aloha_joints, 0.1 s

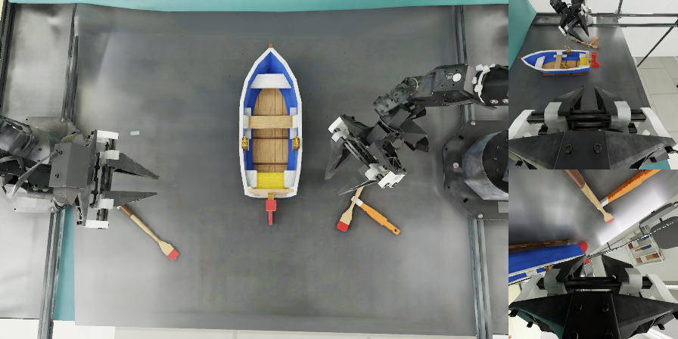R joints -22 -3 53 77 52 76, -41 -138 93, -62 52 -59, -78 -52 35, 34. L joints -30 -41 66 66 26 -80, -63 189 177, -3 -85 -53, -100 3 0, 22. Camera -149 -8 816, 18 3 -98, 2 -100 -3
[-0.525, -0.715, 1.153, 1.154, 0.448, -1.391, 0.28, -0.376, -0.053, 0.932, 1.340, 0.905, 1.324, 0.43]

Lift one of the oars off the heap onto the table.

[-0.525, -0.715, 1.153, 1.154, 0.448, -1.391, 0.29, -0.300, -0.033, 0.818, 1.095, 0.939, 1.514, 0.44]
